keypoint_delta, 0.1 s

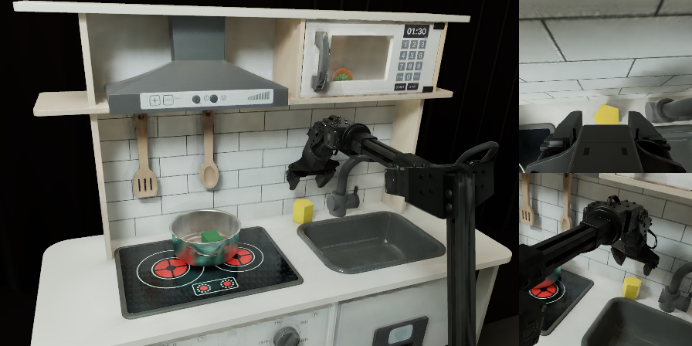R 103 323 779, -17 83 54, 95 0 30, 49. Camera 410, 1 37 93, 100 -4 0

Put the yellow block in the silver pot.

R500520513498506489506507491
